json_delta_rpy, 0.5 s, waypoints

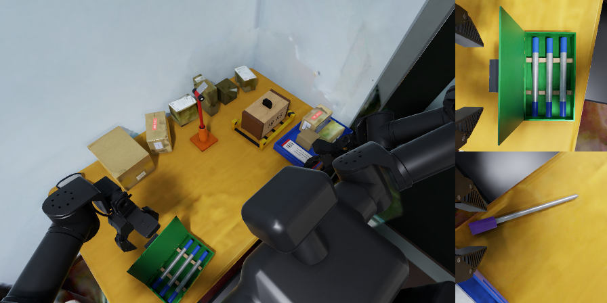R 167 -404 76, 24 32 -92, 77 -63 -2, 50. L 375 224 184, -7 -2 -100, -18 98 0, 82. Camera 21 188 1002, 41 -38 -83, -68 -73 0

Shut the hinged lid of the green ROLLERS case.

{"right": {"position": {"x": -1.0, "y": 4.4, "z": -5.8}, "rotation": {"roll": 0.0, "pitch": -1.2, "yaw": 18.4}}, "left": {"position": {"x": 0.1, "y": 0.1, "z": 0.0}, "grip": 0.77}}
